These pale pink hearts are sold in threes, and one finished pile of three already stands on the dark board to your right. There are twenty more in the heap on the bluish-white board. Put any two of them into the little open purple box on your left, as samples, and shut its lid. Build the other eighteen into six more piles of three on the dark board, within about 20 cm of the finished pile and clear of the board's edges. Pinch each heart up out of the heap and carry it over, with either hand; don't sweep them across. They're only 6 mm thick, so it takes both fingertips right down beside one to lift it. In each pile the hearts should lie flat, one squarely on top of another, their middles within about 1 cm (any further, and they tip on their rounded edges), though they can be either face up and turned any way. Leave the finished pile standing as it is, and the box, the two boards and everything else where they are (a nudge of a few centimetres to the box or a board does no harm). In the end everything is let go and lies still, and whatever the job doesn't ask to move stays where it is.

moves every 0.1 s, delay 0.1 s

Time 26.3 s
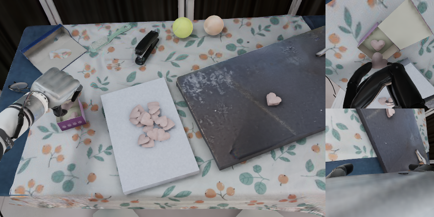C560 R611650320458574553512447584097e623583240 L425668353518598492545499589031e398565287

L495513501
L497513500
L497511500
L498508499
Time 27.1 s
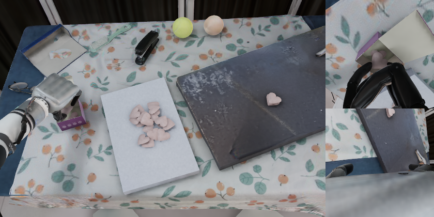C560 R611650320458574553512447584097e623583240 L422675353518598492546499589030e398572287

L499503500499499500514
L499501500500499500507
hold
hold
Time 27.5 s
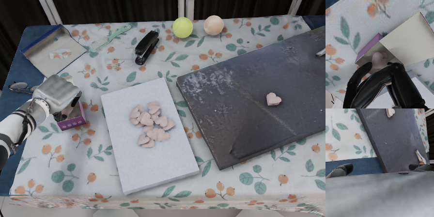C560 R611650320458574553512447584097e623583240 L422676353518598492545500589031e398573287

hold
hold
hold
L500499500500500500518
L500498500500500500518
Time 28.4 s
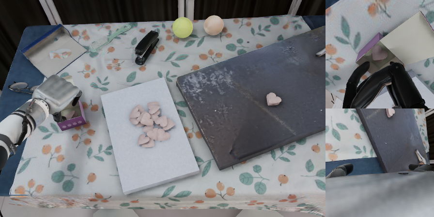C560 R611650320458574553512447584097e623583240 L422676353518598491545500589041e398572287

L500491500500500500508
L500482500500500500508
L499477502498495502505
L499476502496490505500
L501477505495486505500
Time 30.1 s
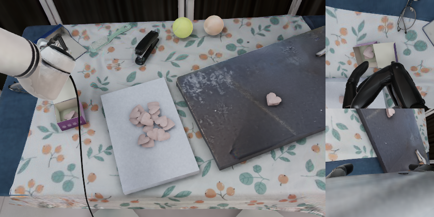C560 R611650320458574553512447584097e623583240 L416660368499597476488524596046e435554308

L499502508499495502500
L499502507499495502500
L497501507499495502500
L499501508499495502500
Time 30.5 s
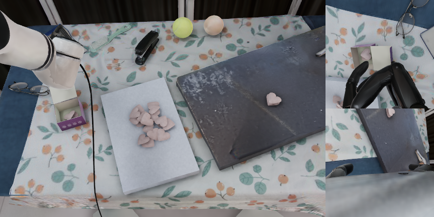C560 R611650320458574553512447584097e623583240 L415661371497596473480526595046e440557309

L500501505500497501500
L502501502
hold
hold
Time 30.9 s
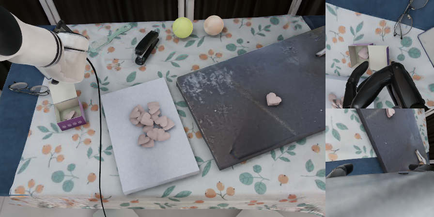C560 R611650320458574553512447584097e623583240 L415661372496596473477526594046e442560310

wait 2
L500509501
L501518501
L501520500
L501516500499501500500
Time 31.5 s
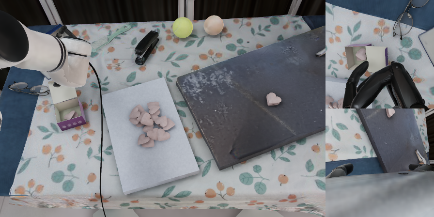C560 R611650320458574553512447584097e623583240 L415665372496596473477525594046e442563310

L501513499500501500481
L502511496500501499481
L502509494499500500486
L501507494500500500494
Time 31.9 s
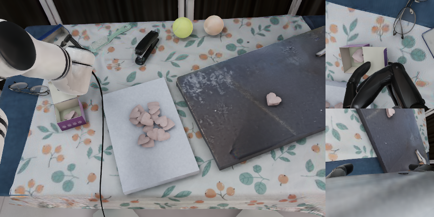C560 R611650320458574553512447584097e623583240 L416670371497596473478526594032e442567310

L501502496508500502500
L499496496514500505500
L500494494515502507500
L500494495516502507500
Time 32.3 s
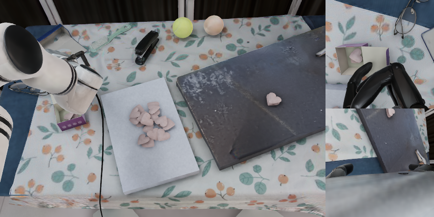C560 R611650320458574553512447584097e623583240 L416670370495599488476511596027e444570310

L500495495516501507500
L500496494516501506500
L501497493517501506500
L501497493517500506500
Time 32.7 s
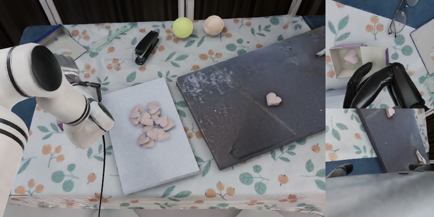C560 R611650320458574553512447584097e623583240 L417668369488598514477484596027e448579309

L502498493517500505500
L501497494517500505500
L503494487502500502520
L506490481487500497520
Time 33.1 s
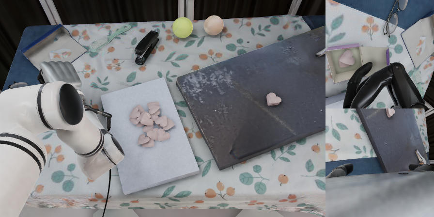C560 R611650320458574553512447584097e623583240 L417667365482592534478463590029e451590306

L508486480483500495521
L509490476482500495516
L508494478481500495508
L507494483482500495500
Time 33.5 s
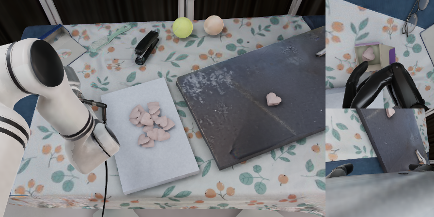C560 R611650320458574553512447584097e623583240 L420663356487599510477487597048e448573310

L507498484485500495500
L508502482487499495500
L505503488492499497500
L505505492496500498500
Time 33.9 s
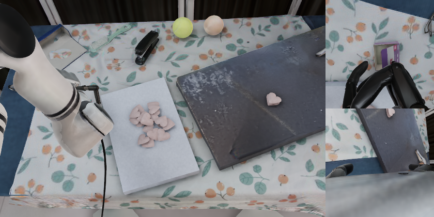C560 R611650320458574553512447584097e623583240 L423662349492599489477509597048e445561310

L504508491497500499500
L504509490497500499500
L503508492
L502507494
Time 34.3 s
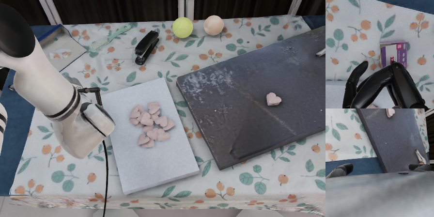C560 R611650320458574553512447584097e623583240 L424665346493599485477513597048e445562310

L501507495
L501507496
L501507497
L501507498
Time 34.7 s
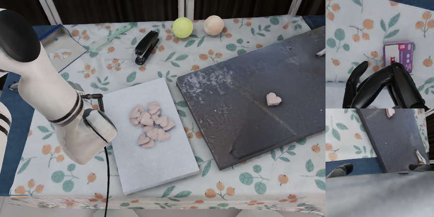C560 R611650320458574553512447584097e623583240 L425668344493599484477514596048e446564310

L500505498
L500502499
hold
hold
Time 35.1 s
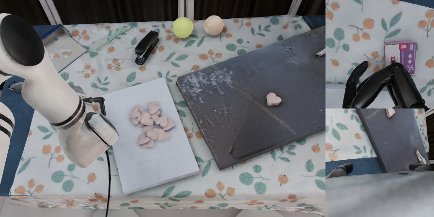C560 R611650320458574553512447584097e623583240 L425669343494599484477514596048e446566310

hold
L500503500
L500506499
L500504499
L499503499
L499504500
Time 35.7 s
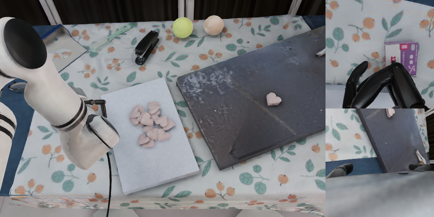C560 R611650320458574553512447584097e623583240 L425671343494599484477514596048e446567310

L500505500
L500504500
L500504500
L499503500
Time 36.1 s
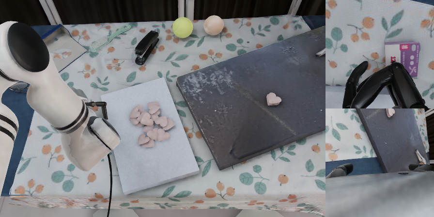C560 R611650320458574553512447584097e623583240 L425672343494599484477514596048e446569310

L499499500
L500500500
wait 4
R489501501498493496496 L489493499500505500500
R479503501497486493500 L479487498500509500500
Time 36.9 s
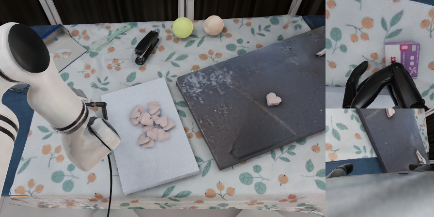C560 R611651320458575551510448585097e623582240 L425672343494599485479513597048e445569310

R474502502496483492500 L470483496500510501500
R474503501496484491500 L470483496500511501500
R474503502496483491493 L469483495499511501500
R473504501496483491493 L469482496499511501500
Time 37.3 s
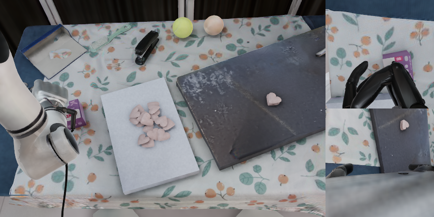C560 R601652321458582537485453587094e623578246 L414666342491599486494513599048e435562309

R474502502497483491495 L472484496500509500500
R473503501496483492500 L476487496500507500500
R474503501496483491500 L486493497500503501500
R474503501496483491500 L495497498
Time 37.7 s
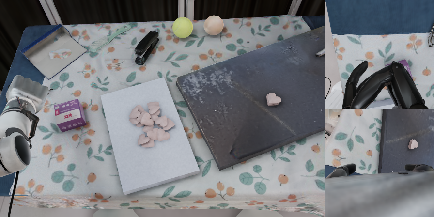C560 R590653321461589522459461583085e623572253 L404660341489599487506514599048e424556305

R474502502496484491493
R474503502496484491493
R474503501496483491495
R474503501496483491500
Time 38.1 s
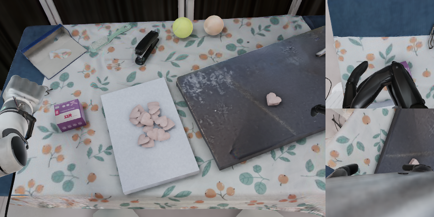C560 R579655322469595508436473572077e620565261 L404660341489599487506513599048e424555305

R474502501496483491500
R475503501496483491500
R475503502497483491494
R475503502497483491494
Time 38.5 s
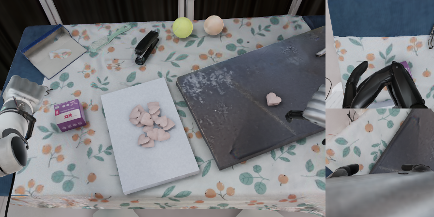C560 R568656323480598496418486556072e615559270 L404660341489599487506513599048e424555305

R475503502497483490495
R475503502497483490500
R475502502497483491500
R474503502497483491500
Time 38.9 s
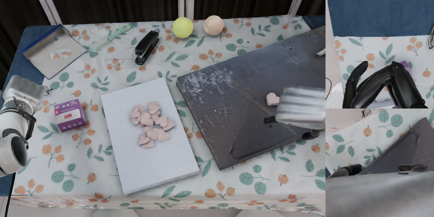C560 R557657323495599487406500535064e607554280 L404660341489599487506513599048e424555305

R474504501497483491493
R474504501497482491493
R474504502497482490495
R473503502497482490500
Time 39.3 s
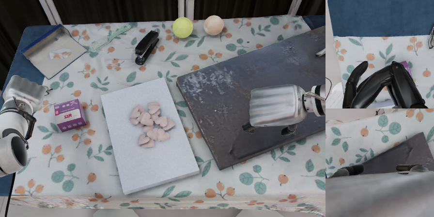C560 R547658324511598482402513512056e595551290 L404660341489599487506513599048e424555305

R471503501498486493495
R469504501499490496500
R468505501499495498495
R467505502
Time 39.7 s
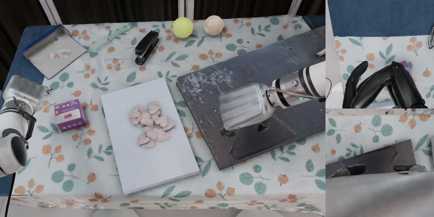C560 R535660325522596481403522495048e582550297 L404660341489599487506513599048e424555305

R465504501
R465504501
R465504501
R465504502
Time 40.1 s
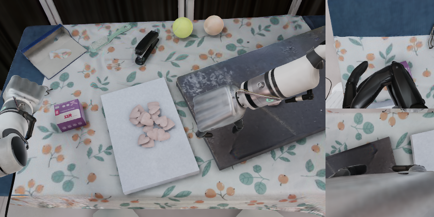C560 R521662326523596481403522494045e574552300 L404660341489599487506513599048e424555305

R465504502
R464504501
R464504501
R465504501
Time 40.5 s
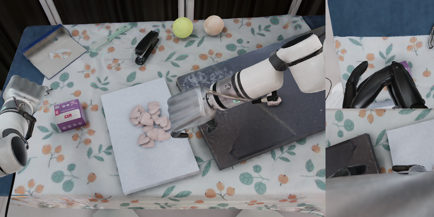C560 R507663327523596481403522494045e565554302 L404660341489599487506513599048e424555305

R465504501
R465504501
R464505500
R467505500
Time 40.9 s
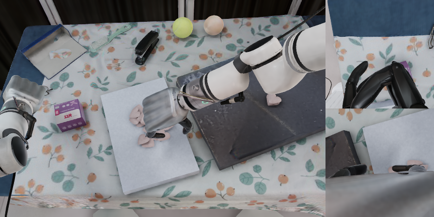C560 R493665328523596481403522494045e555558303 L404660341489599487506513599048e424555305

R479503499
R483503500
R482505501
R483505500
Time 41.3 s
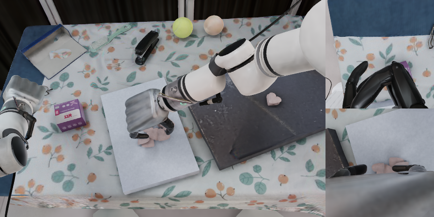C560 R483667329523596482403522494045e547561303 L404660341489599487506513599048e424555305

R487505499
R490505499
R492506499
R494506500
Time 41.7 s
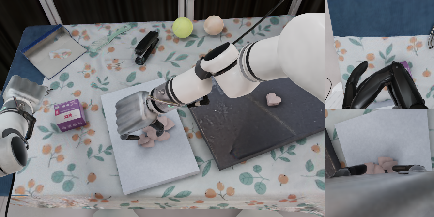C560 R478669329523596482403522494045e542564302 L404660341489599487506513599048e424555305

R494505500
R494505499
R494505499
R496504499
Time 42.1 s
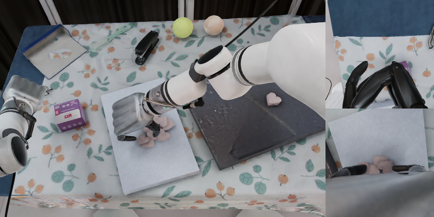C560 R476671329523596482403522494045e540566302 L404660341489599487506513599048e424555305

R498502500
R500500499
hold
hold
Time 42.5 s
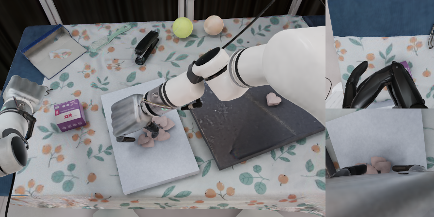C560 R475671329523596481403522493045e539567302 L404660341489599487506513599048e424555305

hold
hold
R499503501
R498506501
R499507499
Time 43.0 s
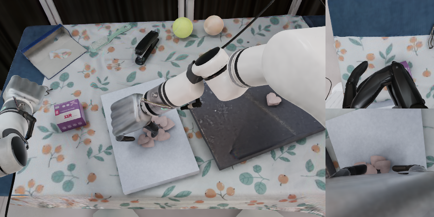C560 R474672330523596482403522494045e539567302 L404660341489599487506513599048e424555305

R501508499
R501508500
R501508498
R502507498
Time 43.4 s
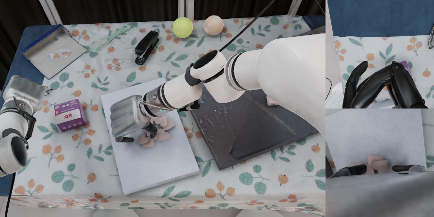C560 R474674330523596482403522494044e538570302 L404660341489599487506513599049e424555305

R502506499
R502505499
R502505498
R502505499
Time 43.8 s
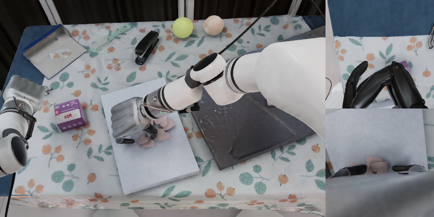C560 R474675330523596482403522494044e538571301 L404660341489599487506513599049e424555305

R501505499
R502505499
R502505498
R500500500
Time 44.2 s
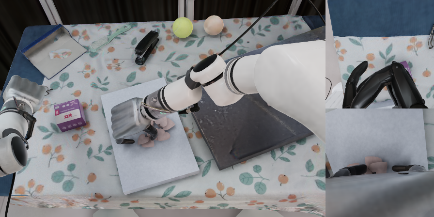C560 R474676330522596482403521494044e538572301 L404660341489599487506513599049e424555305

hold
hold
R501502499
R501503499500500500489
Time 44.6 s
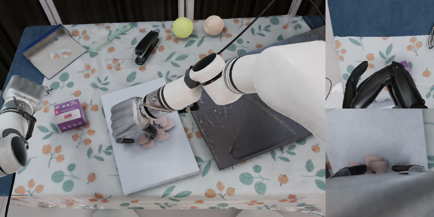C560 R474676330523596482403522494044e538572301 L404660341489599487506513599049e424555305

R501504498500500500489
R501503498500500500483
R500502499499500501487
R500501499499501501491
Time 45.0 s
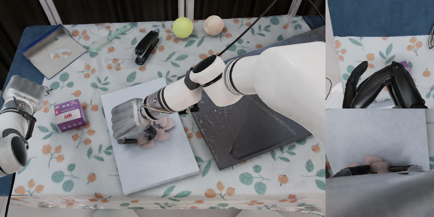C560 R474677330523596482403522493031e538573301 L404660341489599487506513599049e424555305

R501501499500500500491
R501500499500500500492
R500497499
R500493500
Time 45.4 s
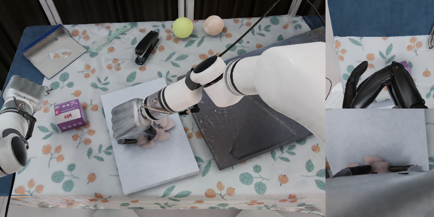C560 R474677330522596482403522493030e538572302 L404660341489599487506513599049e424555305

R500483501
R499474501
R498481502
R498493502
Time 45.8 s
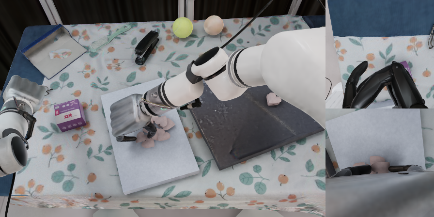C560 R474670330522596482403522493030e539567302 L404660341489599487506513599049e424555305

hold
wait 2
R510498507
R521496513
R530497519
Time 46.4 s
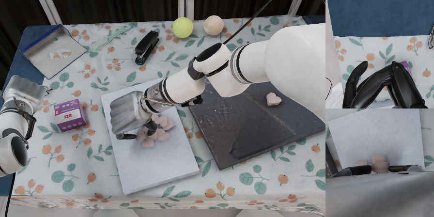C560 R476669331522596482402521493030e540566302 L404660341489599487506513599049e424555305

R530498519
R530499519
R531499519
R531500518
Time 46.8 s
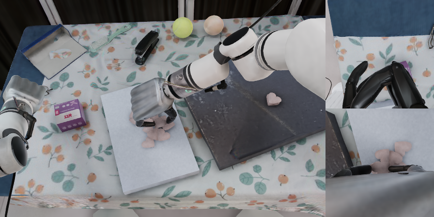C560 R488668338522596482402521493030e547566304 L404660341489599487506513599049e424555305

R531501517
R531501517502504501490
R532501517504508503490
R531499518505512506490
